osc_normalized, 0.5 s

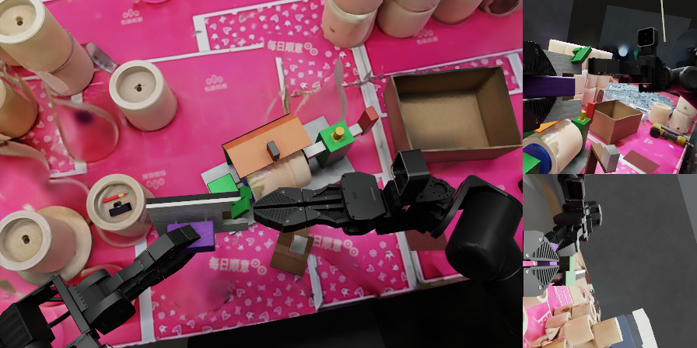R 312 1 387, 16 99 5, 94 -13 -31, 5. L 302 118 362, 41 -89 -22, -31 9 -95, 24. Camera 213 28 1021, 24 -6 -97, -25 -97 0

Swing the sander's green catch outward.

[0.012, -0.052, -0.100, -0.011, 0.005, 0.010, 0.80, -0.004, -0.002, -0.004, 0.000, 0.003, -0.002, 1.00]
